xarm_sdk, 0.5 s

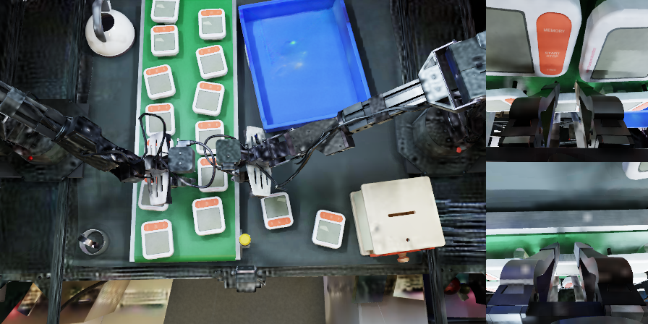R -98 22 64, -9 59 -81, -100 -5 7, 15. L -99 122 62, 3 -61 -79, 100 4 0, 15. Camera -304 11 989, 24 -1 -97, -2 -100 0
right.set_servo_cartesian([-97.7, 22.4, 64.5, 175.1, 36.1, -90.0])
right.set_gripper_position(215)
left.set_servo_cartesian([-99.2, 122.4, 62.3, 179.7, 38.0, 92.2])
left.set_gripper_position(208)

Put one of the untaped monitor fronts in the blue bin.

right.set_servo_cartesian([-97.7, 22.4, 64.5, 175.0, 36.0, -90.1])
right.set_gripper_position(212)
left.set_servo_cartesian([-99.5, 100.8, 62.4, 179.9, 38.1, 92.3])
left.set_gripper_position(203)
